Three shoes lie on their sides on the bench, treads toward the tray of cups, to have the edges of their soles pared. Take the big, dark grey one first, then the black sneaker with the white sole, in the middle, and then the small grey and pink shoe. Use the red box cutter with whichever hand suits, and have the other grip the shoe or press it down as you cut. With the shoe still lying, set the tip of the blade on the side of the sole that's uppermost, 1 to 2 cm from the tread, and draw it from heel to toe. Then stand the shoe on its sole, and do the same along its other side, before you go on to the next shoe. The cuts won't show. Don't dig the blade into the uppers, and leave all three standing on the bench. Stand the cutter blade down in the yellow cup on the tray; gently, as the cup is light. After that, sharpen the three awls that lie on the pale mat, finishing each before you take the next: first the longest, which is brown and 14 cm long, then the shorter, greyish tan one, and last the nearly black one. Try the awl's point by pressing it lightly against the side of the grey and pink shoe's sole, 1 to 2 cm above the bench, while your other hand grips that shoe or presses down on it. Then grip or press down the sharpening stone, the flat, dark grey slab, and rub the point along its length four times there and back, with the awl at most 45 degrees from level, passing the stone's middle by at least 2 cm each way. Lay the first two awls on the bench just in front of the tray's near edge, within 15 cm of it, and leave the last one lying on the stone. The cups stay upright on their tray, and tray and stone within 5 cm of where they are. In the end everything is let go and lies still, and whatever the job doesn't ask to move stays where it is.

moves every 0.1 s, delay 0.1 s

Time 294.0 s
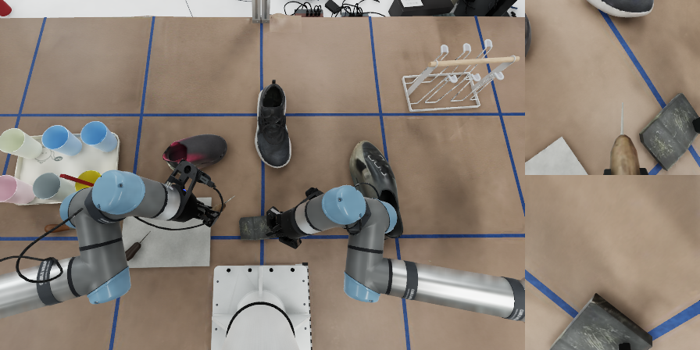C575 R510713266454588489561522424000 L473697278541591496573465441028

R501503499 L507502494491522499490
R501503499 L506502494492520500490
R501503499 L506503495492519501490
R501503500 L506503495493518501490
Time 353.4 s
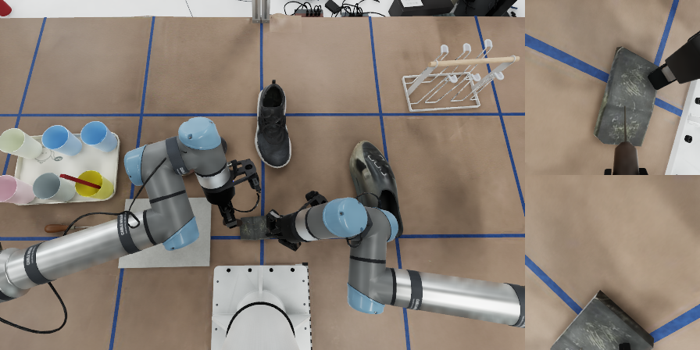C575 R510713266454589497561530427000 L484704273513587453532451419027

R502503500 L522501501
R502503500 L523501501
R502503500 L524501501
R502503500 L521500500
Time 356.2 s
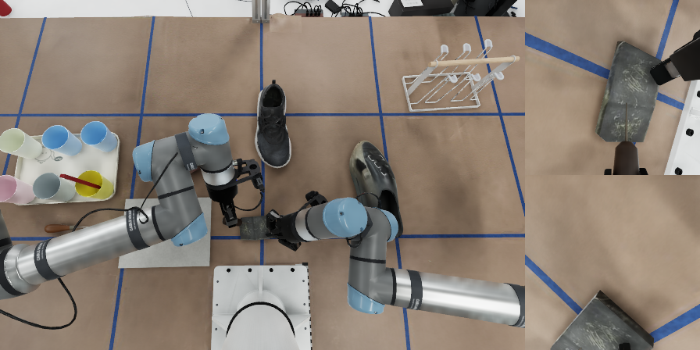C575 R510713266454589497561530427000 L484705273507586450531450419027

R502503500 L522501501
R502503500 L523500501
R502503500 L524500501
R502503500 L521500500
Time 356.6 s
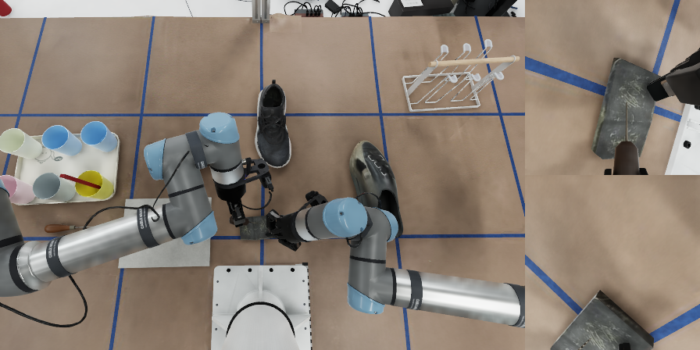C575 R510713266454589497561530427000 L488705274506586449531450419027

R502503500 L516500500
R502503500 L510501499
R502503500 L500501498500501501490
R502503500 L491501498
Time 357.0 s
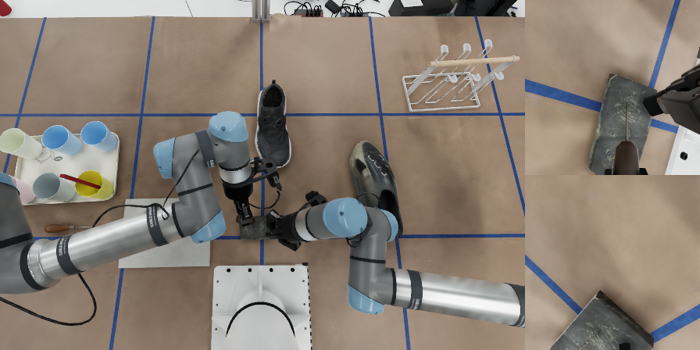C575 R510713266454589497561530427000 L492705274506586449530450419027

R502503500 L484501497499502501490
R502503500 L479501497
R502503500 L476501497499502501490
R502503500 L480501498
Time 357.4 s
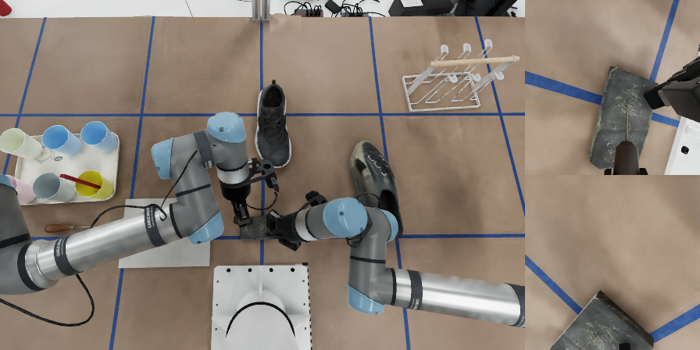C575 R510713266454589497561530427000 L489705273505586449530450419027

R502503500 L479500498
R502503500 L479500498499501501490
R502503500 L477500498
R502503500 L476500498499501502490
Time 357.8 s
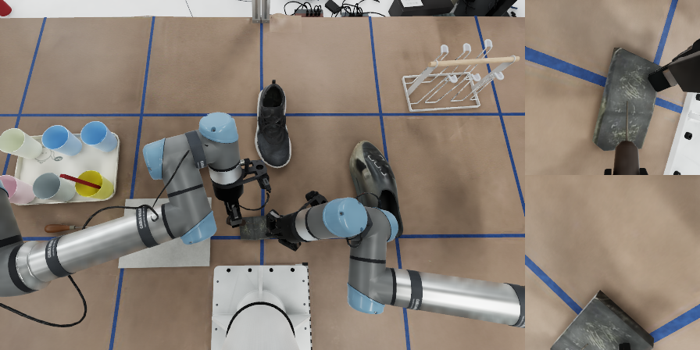C575 R510713266454589497561530427000 L484705273504585448529449419027

R502503500 L475501498
R502503500 L478501498
R502503500 L483501499500502501490
R502503500 L488501499
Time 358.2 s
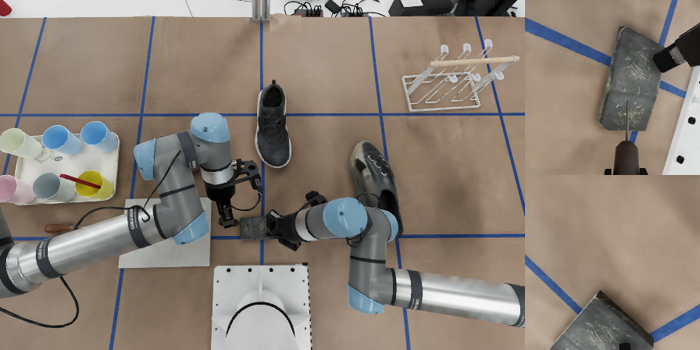C575 R510713266454589497561530427000 L479705273503585447530449419027

R502503500 L498500500
R502503500 L507500501499501501490
R502503500 L514500501
R502503500 L520500502
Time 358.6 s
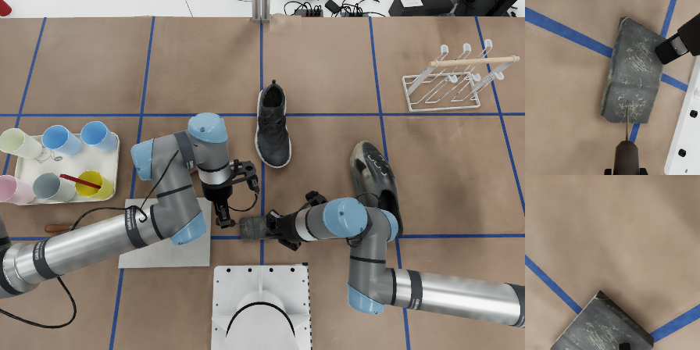C575 R510713266454589497561530427000 L478705273501585447529449419027

R502503500 L523500501499501501490
R502503500 L520501500
R502503500 L520501500
R502503500 L520501500
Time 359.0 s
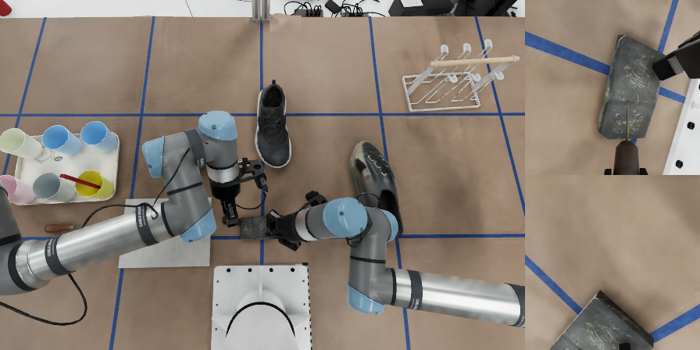C575 R510713266454589497561530427000 L483705273501585447529449419027

R502503500 L522501501
R502503500 L523501501
R502503500 L524500501500501501490
R502503500 L521500500
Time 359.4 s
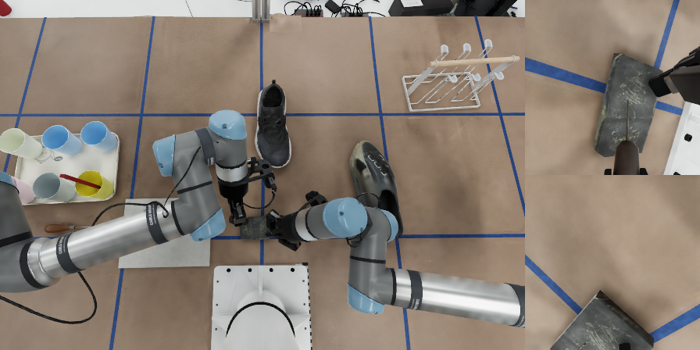C575 R510713266454589497561530427000 L488706274500584447529449419027

R502503500 L516500500
R502503500 L511500499
R502503500 L500501499
R502503500 L491501498499501501490
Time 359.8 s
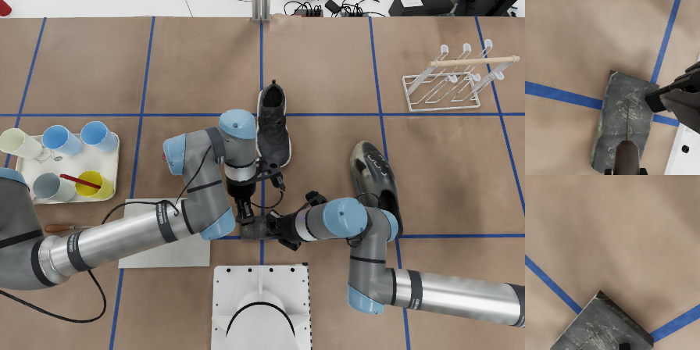C575 R510713266454589497561530427000 L492706274500585447529449419027

R502503500 L484501497
R502503500 L479501497499502501490
R502503500 L476501498
R502503500 L479501498
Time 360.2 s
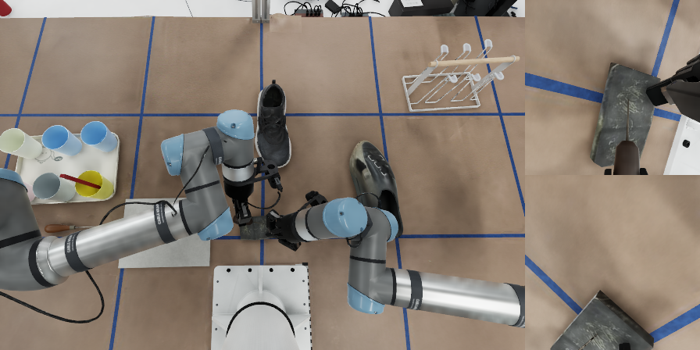C575 R510713266454589497561530427000 L488706274498584446528449419027

R502503500 L479501498
R502503500 L478500498499501501490
R502503500 L477500498
R502503500 L475500498499501501490
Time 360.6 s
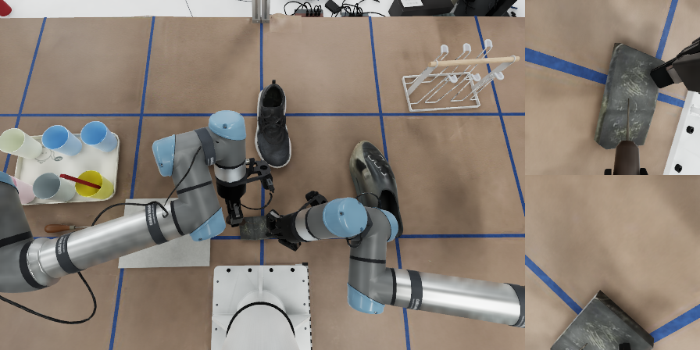C575 R510713266454589497561530427000 L484706273498584446528448419027

R502503500 L475501498499502501490
R502503500 L478501498
R502503500 L483501499
R502503500 L488500499500501501490
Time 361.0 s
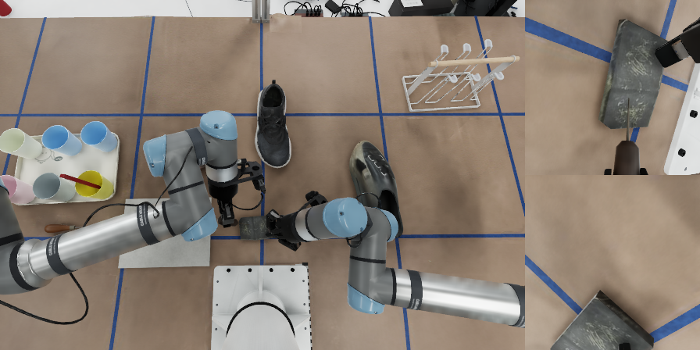C575 R510713266454589497561530427000 L478706273496583445527448419027

R502503500 L499500500
R502503500 L508500501500501501490
R502503500 L515500501
R502503500 L520501501
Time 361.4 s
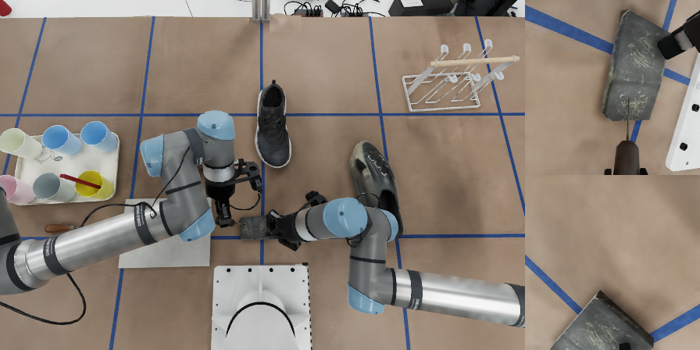C575 R510713266454589497561530427000 L478706273496583445527448419027

R502503500 L523501501499501501490
R502503500 L519501500
R502503500 L520501500
R502503500 L520501500
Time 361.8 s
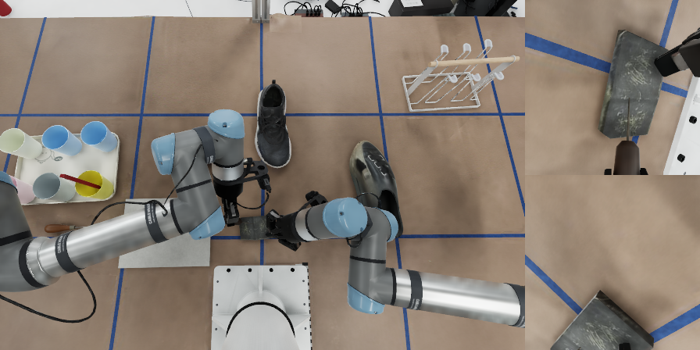C575 R510713266454589497561530427000 L482706274495583445527448419027

R502503500 L522500500
R502503500 L523500501500501501490
R502503500 L524500501
R502503500 L521500500
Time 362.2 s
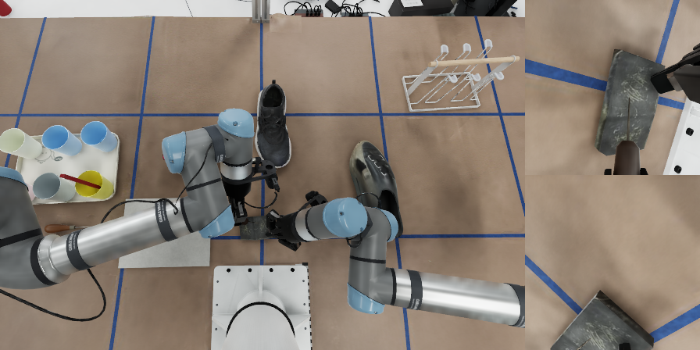C575 R510713266454589497561530427000 L488706274494583445527448419027

R502503500 L516501500
R502503500 L511501499
R502503500 L500501499499501501490
R502503500 L491501498
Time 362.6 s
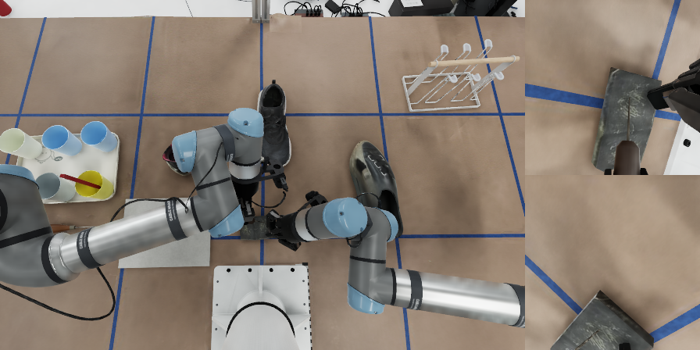C575 R510713266454589497561530427000 L491706275494583445527448419027

R502503500 L484501497
R502503500 L479501497499502501490
R502503500 L476501498
R502503500 L479500498
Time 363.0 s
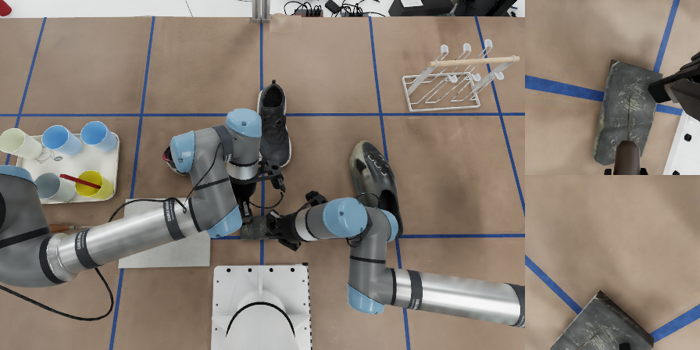C575 R510713266454589497561530427000 L488706274492582444526447419027

R502503500 L479500498
R502503500 L478500498
R502503500 L478501498500501501490
R502503500 L477501498
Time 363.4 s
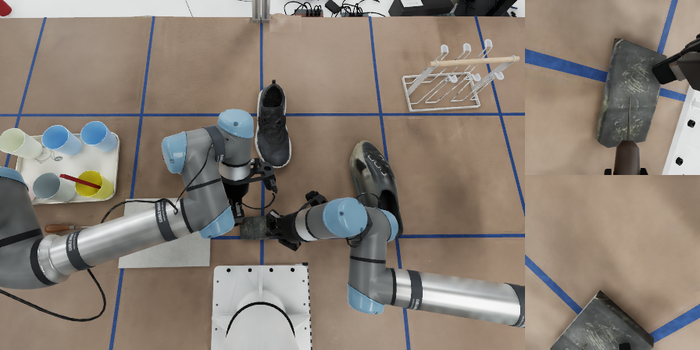C575 R510713266454589497561530427000 L483706274492582444526447419027

R502503500 L478501499
R502503500 L479501499499501501490
R502503500 L482501499
R502503500 L487500499
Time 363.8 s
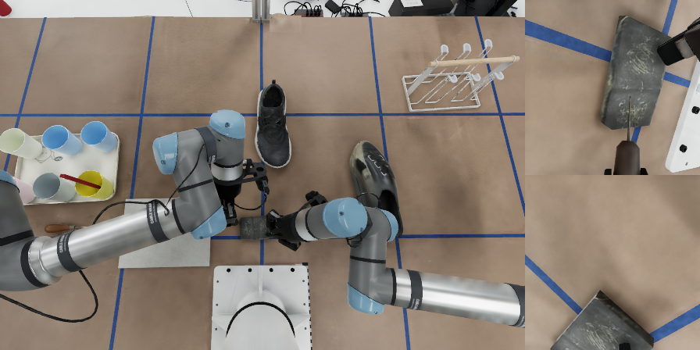C575 R510713266454589497561530427000 L478707273491582444526447419027

R502503500 L491500499499501501490
R502503500 L494494499
R502503500 L496488499
R502503500 L498479500
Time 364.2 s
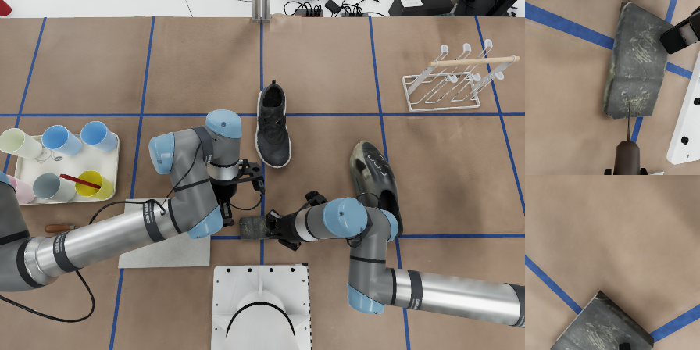C575 R510713266454589497561530427000 L476706273490582443526447419027

R502503500 L499471500
R502503500 L500475500
R502503500 L501480500
R502503500 L500488500
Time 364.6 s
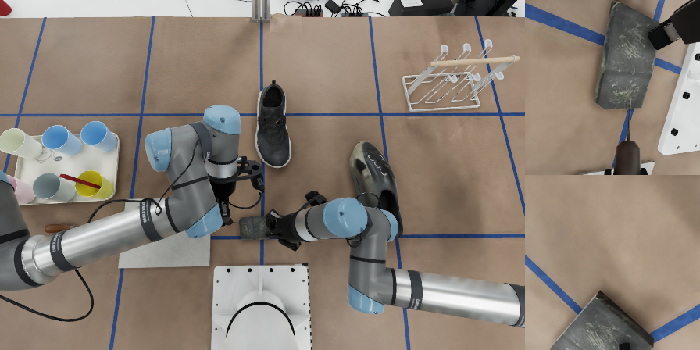C575 R510713266454589497561530427000 L475700273489581443526447419027

R502503500 L500493500
R502503500 L500496500
R502503500 L501498499
R502503500
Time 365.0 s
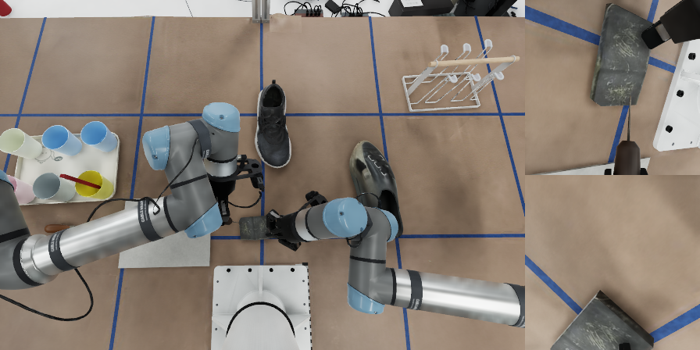C575 R510713266454589497561530427000 L475699273489581443526447419027

R502503500
R502503500
R502503500
R502503500
R502496500
R502489500
R517474502
R531459503
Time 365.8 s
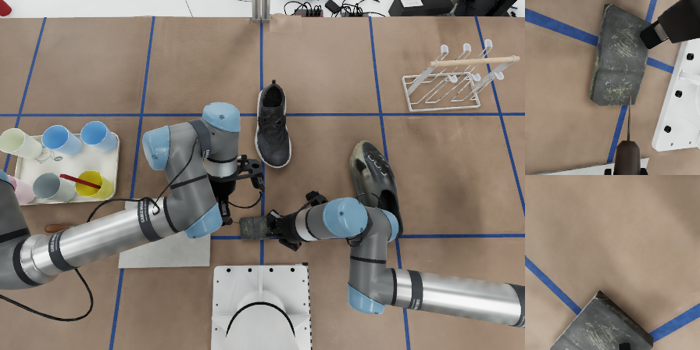C575 R510713266454589497562529427000 L476699273490582443525447419027

R544449505500500500540
R554443506500500500540
R559440507500500500540
R561438507500500500540
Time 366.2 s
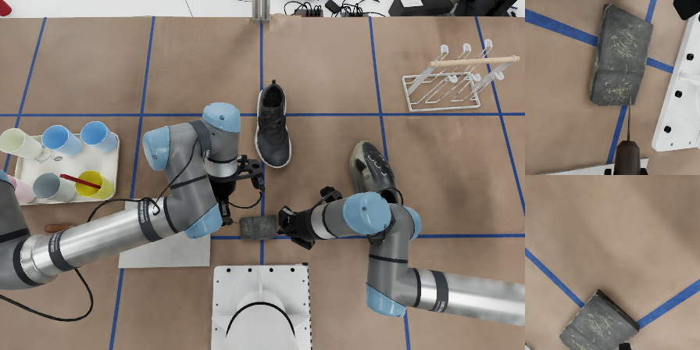C575 R521700267454589497562529427012 L476699273490581443525447419027

R547452505500500500540
R532467504500500500540
R518481502500500500540
R509490501500500500540
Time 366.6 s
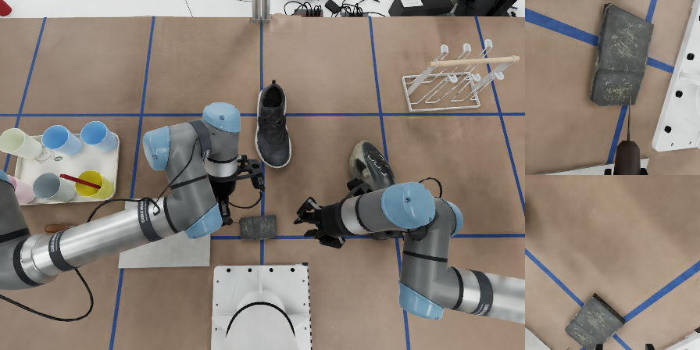C575 R532689268454589497562529427048 L476699273490581443525447419027

R505495501500500500540
R503498501500500500527
R501499501500500500513
R500500501500500500508
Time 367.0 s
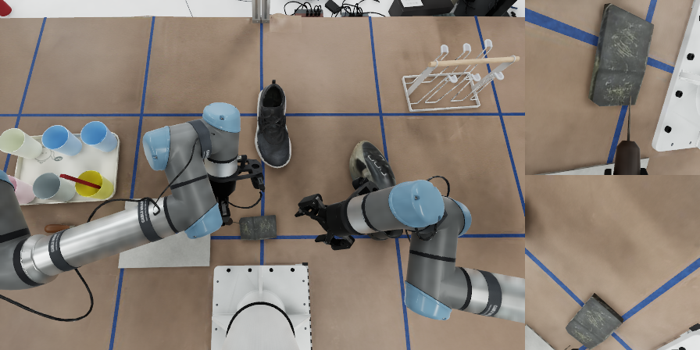C575 R533688268454589497562529427083 L476699273490581443525447419027

hold
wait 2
L500502500502502500490
L502508498508505498490
L507516495516508496490
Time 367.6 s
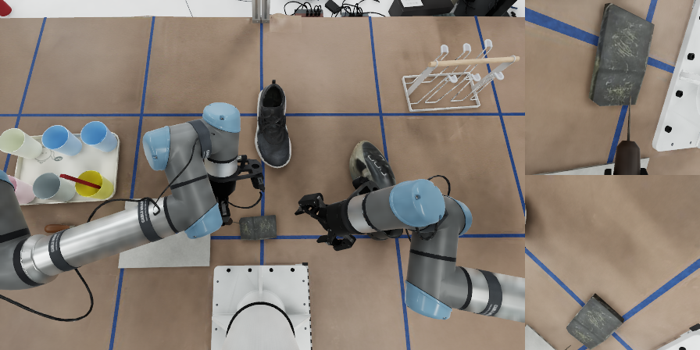C575 R533688268454589497562529427088 L476699273489582444525448419027

L516521492525511492490
L527521492533511487490
L541514492539509482490
L553502493541505477490
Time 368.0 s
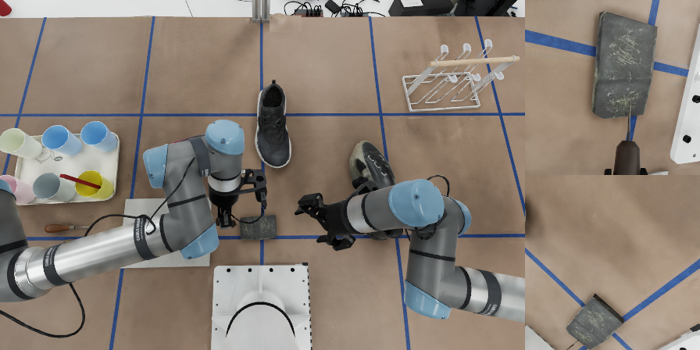C575 R533688268454589497562529427088 L479703272490591460515462409027

L559488494539500474490
L557478494533497473490
L546476495524495477490
L531480496516496484490
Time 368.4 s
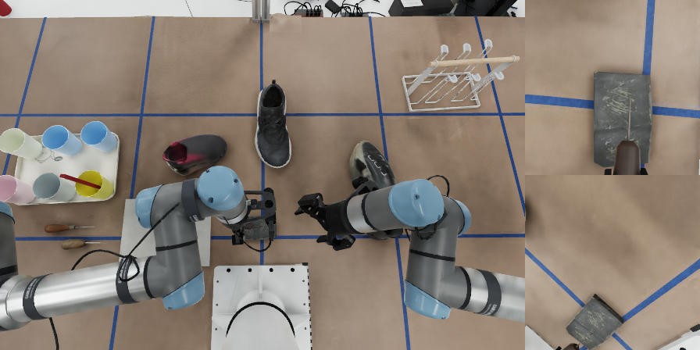C575 R533688268454589497562529427088 L491703271508599492508491401027

L518487497509497490490
L510492498504498495490
L505496498502499497490
L502498499
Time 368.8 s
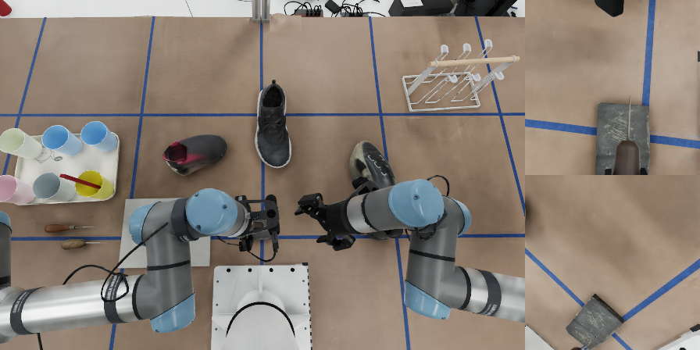C575 R533688268454589497562529427088 L497699270518598502511500401027

hold
hold
hold
hold
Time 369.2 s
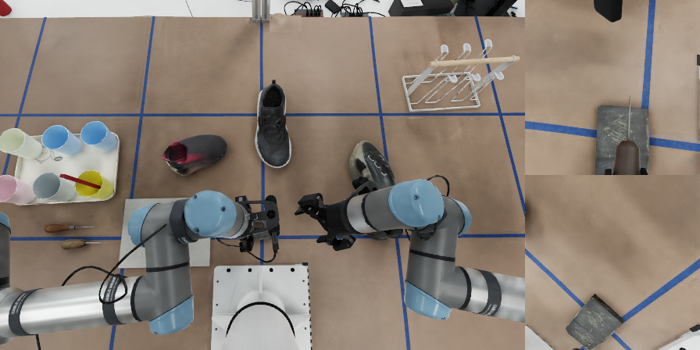C575 R533688268454589497562529427088 L498699270519598503511501401027

L500506500
L500512500
L500518500
L499523500
L499525500
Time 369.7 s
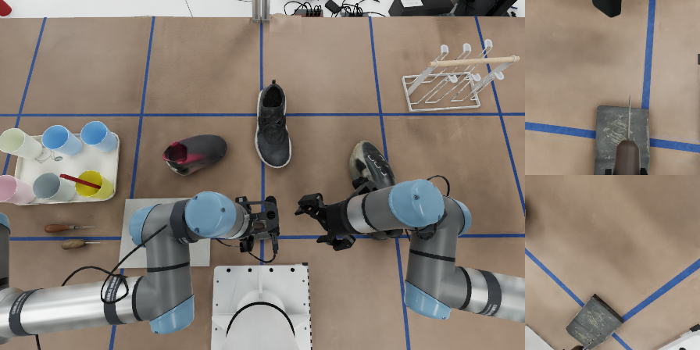C575 R533688268454589497562529427088 L498701270520598503511501401027

L499526500
L499526500
L499523500
L500520500
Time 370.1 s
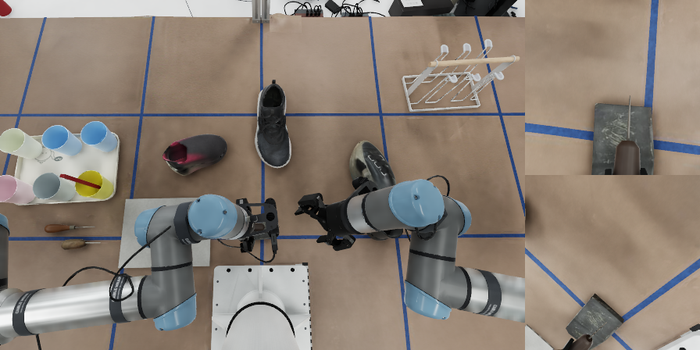C575 R533688268454589497562529427088 L498706270520598503511501401027

L500517500
L500512501500500501514
L500508501500500501512
L500505501500500501512
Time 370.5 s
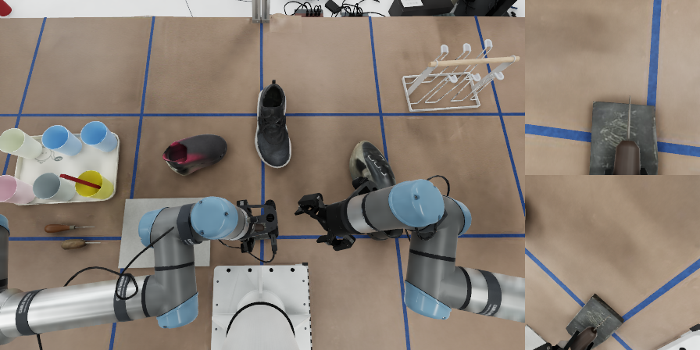C575 R533688268454589497562529427088 L497711270519598503511501401027

L500502500500500500512
L500501500500500500506
hold
hold
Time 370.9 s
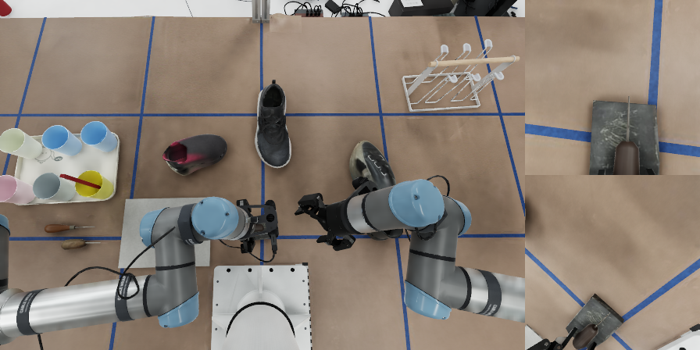C575 R533688268454589497562529427088 L497711270519598503511501401039

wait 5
L500485500
L500470500
L490454500500500500540
L480442501500500500540
L471436501500500500540
L464433501500500500540
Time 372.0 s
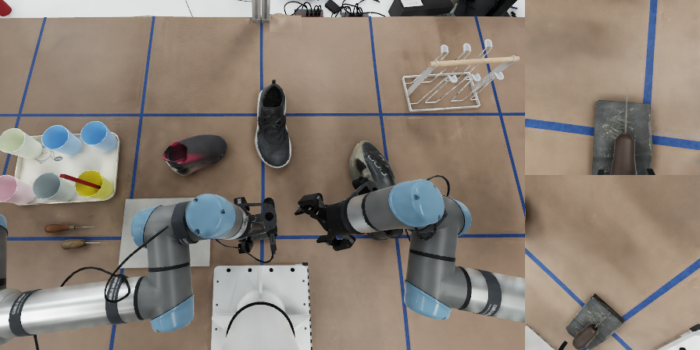C575 R533688268454589497562529427088 L495700270519598503511501401055

L461431501500500500532
L459430500500500500516
L468447500500500500509
L478463500500500500509
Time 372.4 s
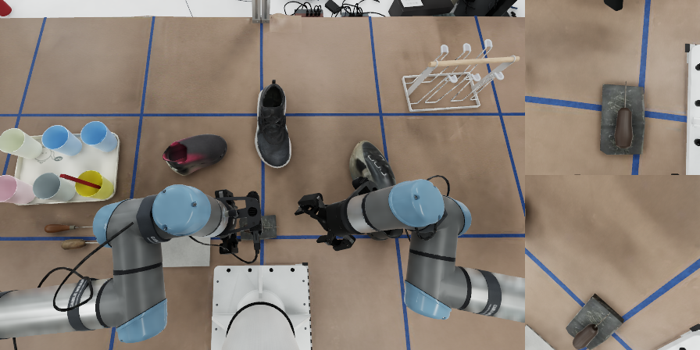C575 R533688268454589497562529427088 L486684270519598503511501401087

L487479500
L493489500
L497495501
L498497501
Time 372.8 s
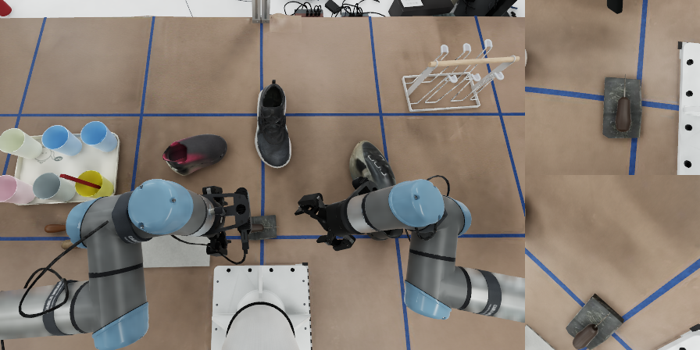C575 R533688268454589497562529427088 L483679269519598503511501401088

hold
hold
hold
hold
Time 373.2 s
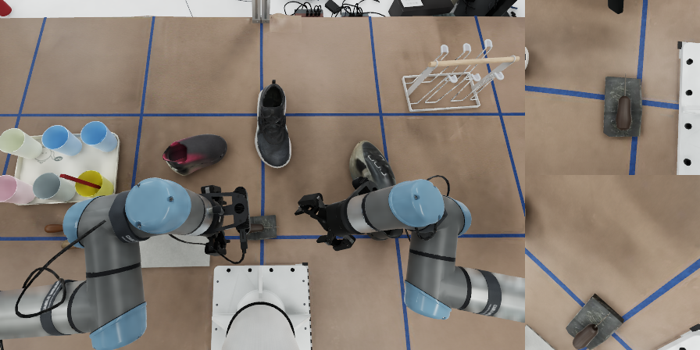C575 R533688268454589497562529427088 L482679270519598503511501401088

hold
hold
hold
hold
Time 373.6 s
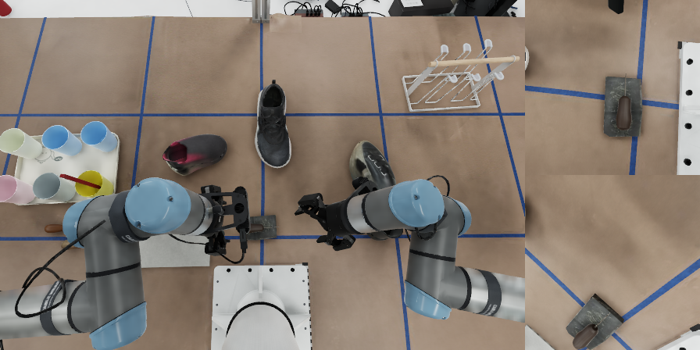C575 R533688268454589497562529427088 L482679270519598503511501401088

hold
hold
hold
hold
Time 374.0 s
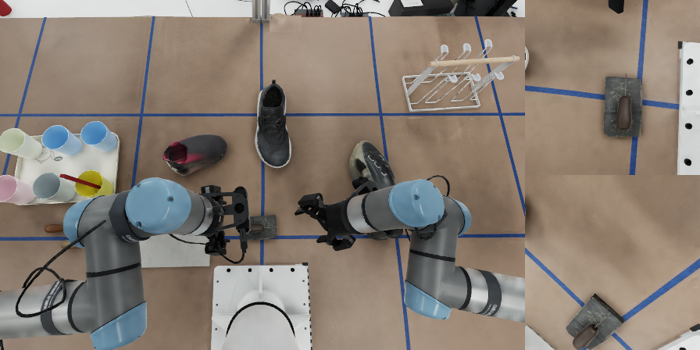C575 R533688268454589497562529427088 L482679270519598503511501401088

hold
hold
hold
hold
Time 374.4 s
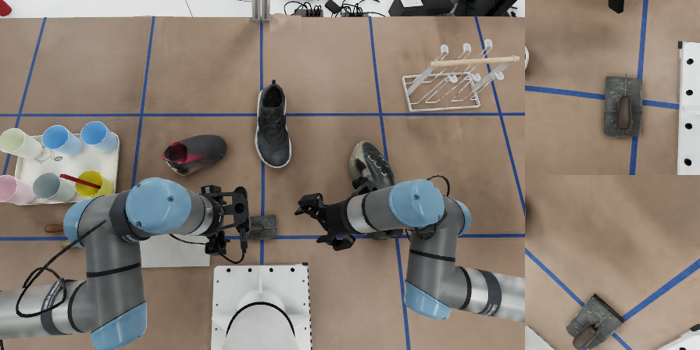C575 R533688268454589497562529427088 L482679270519598503511501401088

done
